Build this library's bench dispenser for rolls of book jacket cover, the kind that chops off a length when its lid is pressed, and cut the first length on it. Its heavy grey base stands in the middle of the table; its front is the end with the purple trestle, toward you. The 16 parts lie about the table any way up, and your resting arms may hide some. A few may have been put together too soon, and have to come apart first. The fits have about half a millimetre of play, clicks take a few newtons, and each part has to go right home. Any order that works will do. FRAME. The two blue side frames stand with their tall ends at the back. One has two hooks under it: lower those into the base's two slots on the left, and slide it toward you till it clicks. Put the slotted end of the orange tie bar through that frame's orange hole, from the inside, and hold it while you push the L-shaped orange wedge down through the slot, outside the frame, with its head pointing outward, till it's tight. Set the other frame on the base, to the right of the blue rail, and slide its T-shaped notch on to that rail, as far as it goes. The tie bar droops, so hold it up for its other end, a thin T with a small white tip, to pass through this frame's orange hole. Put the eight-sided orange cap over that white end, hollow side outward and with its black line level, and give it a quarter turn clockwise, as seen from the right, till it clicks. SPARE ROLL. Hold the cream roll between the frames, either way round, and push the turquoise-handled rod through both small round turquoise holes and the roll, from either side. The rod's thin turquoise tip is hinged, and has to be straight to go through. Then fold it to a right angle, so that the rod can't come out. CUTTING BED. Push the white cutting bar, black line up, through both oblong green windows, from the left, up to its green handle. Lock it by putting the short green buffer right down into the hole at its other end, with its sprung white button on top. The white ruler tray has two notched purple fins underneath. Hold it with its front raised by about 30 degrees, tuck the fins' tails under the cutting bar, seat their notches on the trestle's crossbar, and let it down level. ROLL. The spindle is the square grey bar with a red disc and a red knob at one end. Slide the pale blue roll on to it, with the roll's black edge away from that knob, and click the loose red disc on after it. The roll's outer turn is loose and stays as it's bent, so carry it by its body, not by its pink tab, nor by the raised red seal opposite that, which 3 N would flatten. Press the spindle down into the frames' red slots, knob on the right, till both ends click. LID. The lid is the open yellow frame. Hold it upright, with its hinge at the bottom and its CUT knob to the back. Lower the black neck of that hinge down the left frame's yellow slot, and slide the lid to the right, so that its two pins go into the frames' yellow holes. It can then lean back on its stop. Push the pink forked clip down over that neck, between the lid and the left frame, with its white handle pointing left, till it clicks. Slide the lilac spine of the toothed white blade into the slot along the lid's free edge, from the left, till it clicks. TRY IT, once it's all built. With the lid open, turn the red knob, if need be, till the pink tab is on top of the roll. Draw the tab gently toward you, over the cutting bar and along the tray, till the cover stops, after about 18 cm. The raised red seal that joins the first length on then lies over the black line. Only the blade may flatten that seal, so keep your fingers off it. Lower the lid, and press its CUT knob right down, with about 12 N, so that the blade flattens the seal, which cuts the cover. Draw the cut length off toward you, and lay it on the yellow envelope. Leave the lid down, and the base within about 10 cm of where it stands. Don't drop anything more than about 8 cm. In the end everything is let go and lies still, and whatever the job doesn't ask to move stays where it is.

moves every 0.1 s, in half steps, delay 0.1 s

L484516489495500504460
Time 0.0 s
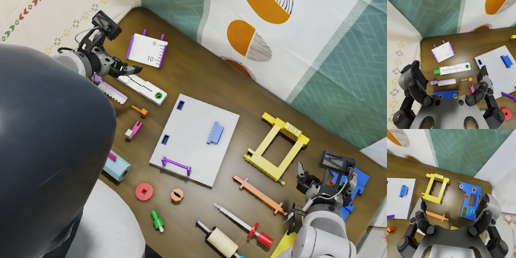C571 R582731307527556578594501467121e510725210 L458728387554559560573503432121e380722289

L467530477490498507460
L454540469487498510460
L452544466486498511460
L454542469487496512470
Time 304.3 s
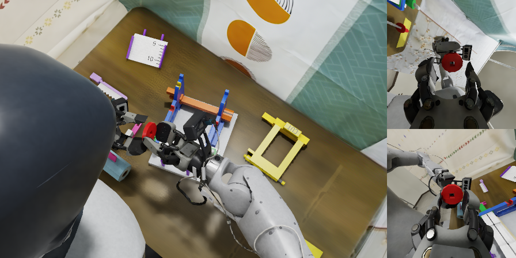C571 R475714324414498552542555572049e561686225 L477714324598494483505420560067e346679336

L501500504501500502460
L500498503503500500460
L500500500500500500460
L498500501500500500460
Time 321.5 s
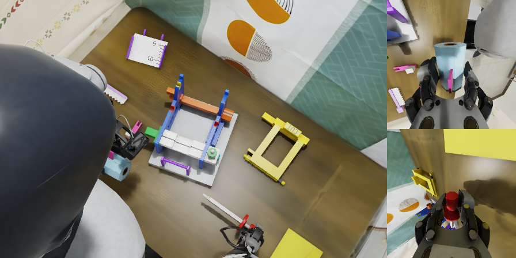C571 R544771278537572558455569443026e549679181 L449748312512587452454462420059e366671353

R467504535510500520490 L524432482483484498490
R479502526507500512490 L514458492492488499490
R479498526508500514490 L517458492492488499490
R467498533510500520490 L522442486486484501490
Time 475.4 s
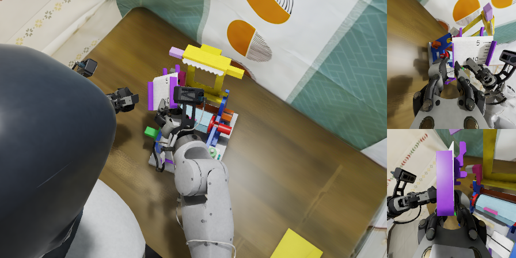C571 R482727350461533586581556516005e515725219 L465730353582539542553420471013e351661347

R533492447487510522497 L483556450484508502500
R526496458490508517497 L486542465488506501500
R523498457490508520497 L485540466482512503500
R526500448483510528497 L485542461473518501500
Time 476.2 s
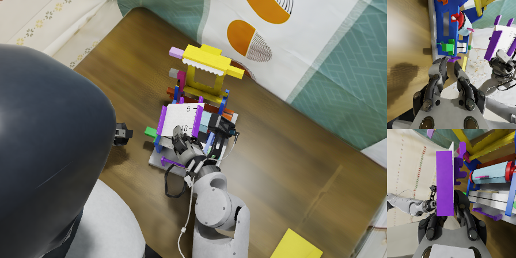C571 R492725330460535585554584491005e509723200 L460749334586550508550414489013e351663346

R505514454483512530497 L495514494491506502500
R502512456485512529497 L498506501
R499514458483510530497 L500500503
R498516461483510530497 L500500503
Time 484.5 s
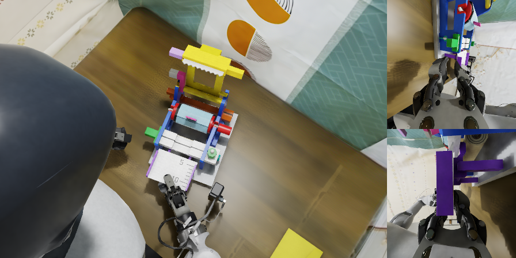C571 R483755310459503591498600496005e481717188 L459750333586551504551414491013e351663346

hold
R500500500
R500500500498500501514
R500500500498500501509
R502498499500500500506
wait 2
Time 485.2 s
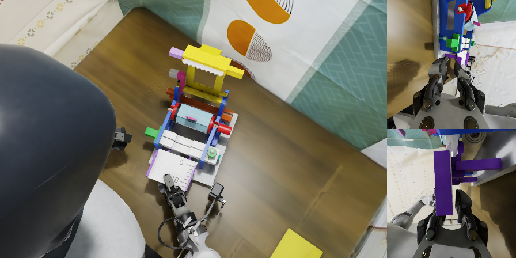C571 R483756309459503591498600495014e481717188 L459750333586551504551414491013e351663346

hold
R504498495
R506498488
R515498464
R525500443
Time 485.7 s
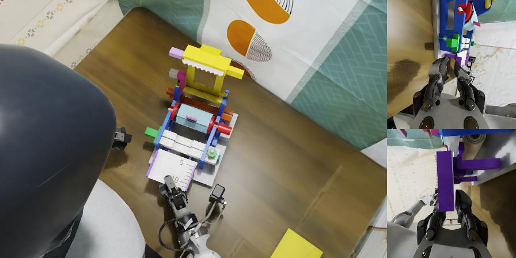C571 R484755306459502591497600496014e482716185 L459750333586551504551414491013e351663346

R531502434499498496500
R532498433500496493500
R522498453
R519494473500490487500
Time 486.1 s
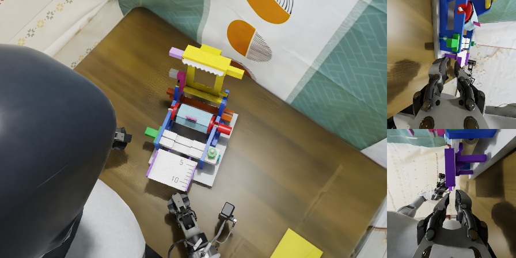C571 R490755294458504591500600496014e486712179 L459750333586551504551414491013e351663346

R521484482503482480500
R528478491505478474500
R526478498505476471500
R524478505506474468500
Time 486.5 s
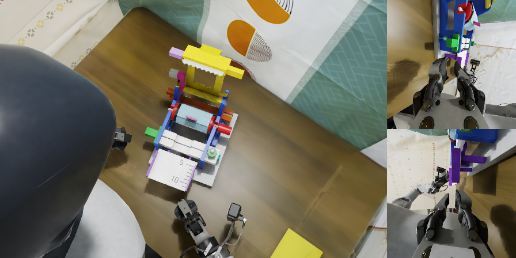C571 R494751291446509583517599500014e494711177 L459750333586551504551414491013e351663346

R523478507506476468500
R522478513506476468500
R519478516504476469500
R517478522507476470500
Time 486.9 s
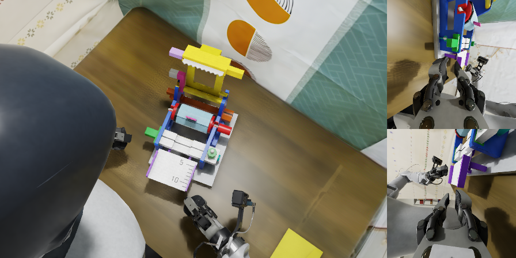C571 R498747293435520573538592508014e505713180 L459750333586551504551414491013e351663346

R512480526507476470500
R513480533506478468500
R512480536504478469500
R509480541504476469500e569502545
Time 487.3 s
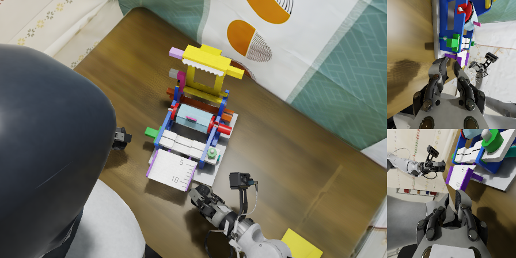C571 R500744298429533563554582519014e516714187 L459750333586551504551414491013e351663346

R507480545506478468500e573496550
R506482548505478466500
R505484549505476466500
R504482555506476468500
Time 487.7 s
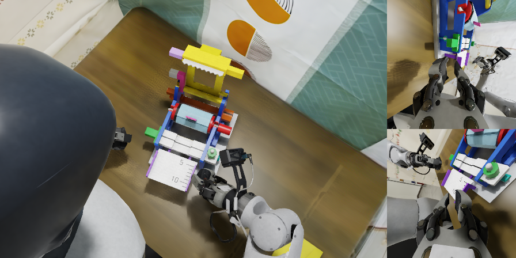C571 R501742307429548552568567531014e528714198 L459750333586551504551414491013e351663346

R505484556507478470500e563486573
R502484559508478471500e563478573
R505492554506478468500
R502492556506476468500
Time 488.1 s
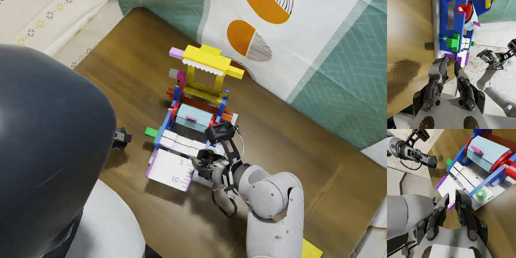C571 R503740317434561543575549545014e538712213 L459750333586551504551414491013e351663346

R498488557508476471500e539476581
R497488555511476472500e541466574
R503494550510476470500
R501496547511476472500
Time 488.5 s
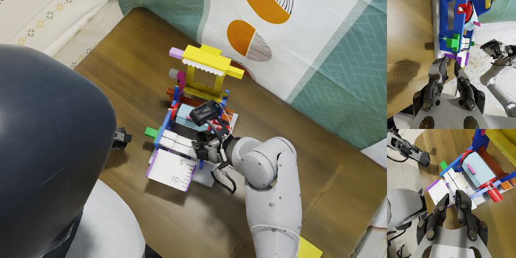C571 R503739328441572536574530560014e544708228 L459750333586551504551414491013e351663346

R498496544512476473500e522466559
R497498540513476475500e528460547
R505500534515476474500
R504500519508486484500
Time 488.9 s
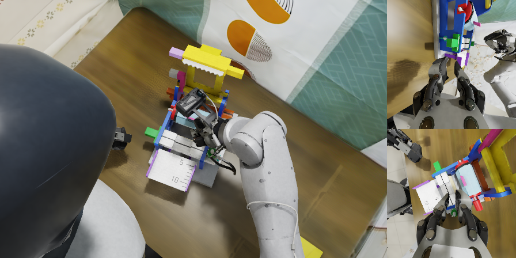C571 R503739336449579534565510575014e547703237 L459750333586551504551414491013e351663346

R499500516509486486500
R502504519514480482500e516474518
R496502515509486488500e518472514
R508504511509488486500
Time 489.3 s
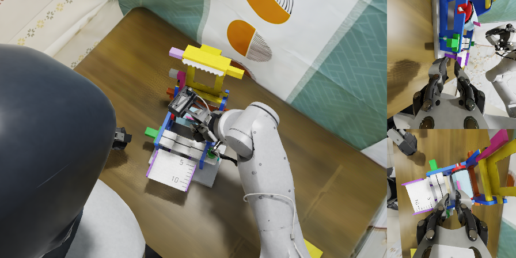C571 R503739339453581534557499582014e549701241 L459750333586551504551414491013e351663346

R507506512516482481500
R502504509512486486500
R498502507512484486500e510488503
R500506510518480481500e513484500
